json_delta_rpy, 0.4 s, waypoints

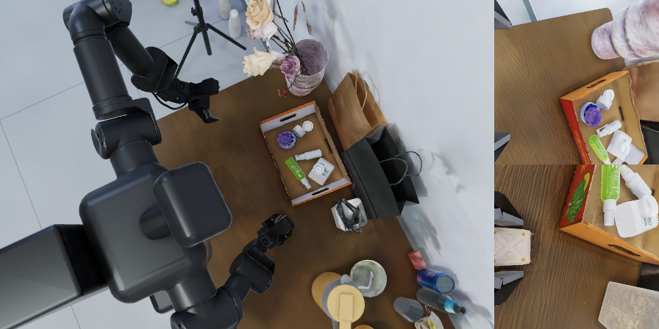R 283 -131 23, 60 13 -79, 22 -97 1, 53. L 258 338 154, 58 -27 -77, -42 -91 -1, 106. Camera 183 -98 1488, 5 15 -99, 90 -43 -2

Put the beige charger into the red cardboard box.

{"right": {"position": {"x": 0.3, "y": 0.8, "z": 0.1}, "grip": 0.00}, "left": {"position": {"x": -0.2, "y": -0.1, "z": 0.0}}}
